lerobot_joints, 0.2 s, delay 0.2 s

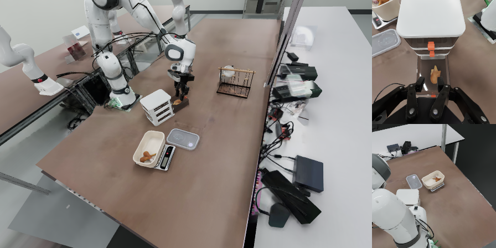R joints 61 17 -40 -133 -4 130 143, 426 106 68, -18 -32 -93, -87 49 1, 37. Camera 880 -602 744, -34 56 -76, 91 41 -10
{"j1.pos": 60.7, "j2.pos": 17.4, "j3.pos": -39.7, "j4.pos": -133.5, "j5.pos": -3.7, "j6.pos": 130.1, "j7.pos": 143.2, "grip.pos": 59}

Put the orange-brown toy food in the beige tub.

{"j1.pos": 61.1, "j2.pos": 11.6, "j3.pos": -41.9, "j4.pos": -140.3, "j5.pos": -6.7, "j6.pos": 136.2, "j7.pos": 142.6, "grip.pos": 59}
